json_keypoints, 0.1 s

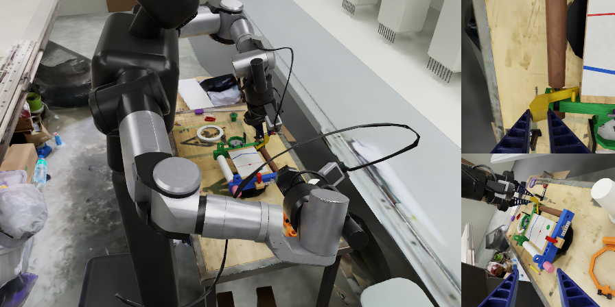R 331 -287 262, 9 92 -38, 51 -37 -78, 39. L 355 77 138, 19 2 -98, -96 -18 -19, 19. Camera 113 -981 905, 9 78 -62, 99 -12 0
{"right": {"points": [320.9, -398.0, 307.0, 316.2, -276.4, 284.9, 346.3, -298.2, 238.6]}, "left": {"points": [332.6, 74.5, 256.0, 336.8, 73.8, 134.6, 374.0, 80.8, 142.0]}}

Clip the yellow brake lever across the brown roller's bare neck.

{"right": {"points": [320.9, -398.0, 307.0, 316.0, -276.3, 285.1, 346.5, -298.4, 238.3]}, "left": {"points": [343.0, 77.9, 256.1, 350.3, 77.4, 135.9, 369.7, 81.4, 138.7]}}
